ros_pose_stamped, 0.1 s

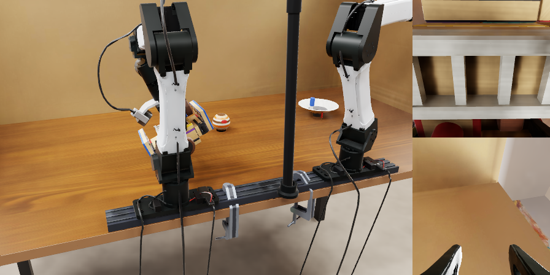R 227 -512 525, 90 -33 29, -29 4 96, 38. L 200 183 141, -9 -40 -91, 100 -4 -8, 63. Camera -722 420 517, 87 -30 -40, -33 -95 -1
right_pose: {position: {x: 0.2272, y: -0.5116, z: 0.5252}, orientation: {x: 0.499, y: 0.328, z: 0.478, w: 0.644}}
right_gripper: {position: 0.0377}
left_pose: {position: {x: 0.1997, y: 0.1828, z: 0.1410}, orientation: {x: 0.700, y: 0.683, z: -0.176, w: 0.115}}
left_gripper: {position: 0.0632}

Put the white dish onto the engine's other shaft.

right_pose: {position: {x: 0.2251, y: -0.5478, z: 0.5005}, orientation: {x: 0.527, y: 0.305, z: 0.447, w: 0.656}}
right_gripper: {position: 0.0373}
left_pose: {position: {x: 0.1997, y: 0.1827, z: 0.1410}, orientation: {x: 0.699, y: 0.683, z: -0.176, w: 0.116}}
left_gripper: {position: 0.0227}
